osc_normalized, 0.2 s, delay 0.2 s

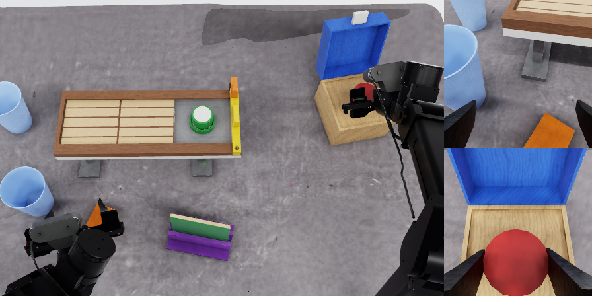R 488 -389 126, 69 9 -71, 14 -99 0, 56. L 263 220 96, 85 18 -49, 19 -98 -2, 87. Camera -13 -14 928, 43 -6 -90, -6 -100 4

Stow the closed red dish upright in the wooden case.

[0.001, 0.002, -0.006, 0.000, 0.000, 0.000, 0.04, -0.019, 0.102, -0.029, 0.023, -0.038, 0.089, -1.00]
